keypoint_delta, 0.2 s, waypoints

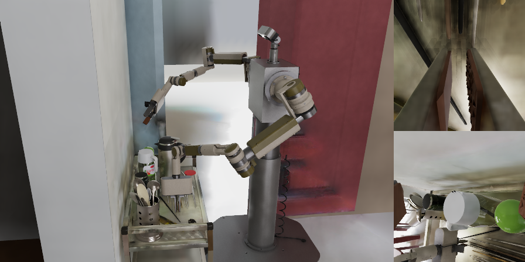R -281 603 1855, -44 57 -70, -17 71 68, 84. L -97 978 1532, 2 99 -16, 99 0 12, 10. Camera 1000, 0 34 94, 100 0 0

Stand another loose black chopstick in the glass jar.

R500500500 L500505500496501499505501501
